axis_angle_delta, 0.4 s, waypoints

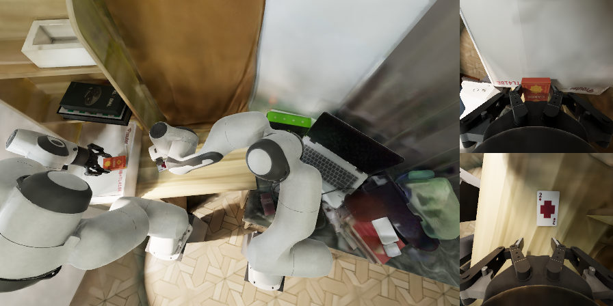R 299 305 50, 2 0 -100, 77 64 1, 63. L 168 564 168, 17 -39 -90, 91 41 0, 60. Camera -3 -39 1055, 37 9 -92, 25 -97 1

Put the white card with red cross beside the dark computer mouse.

right position: -0.5 4.8 -2.9; rotation: -0.02 0.91 -0.42 1.4; gripper: 7.3
left position: 0.0 0.0 0.0; rotation: 0.01 -0.71 -0.71 0.2; gripper: 3.2
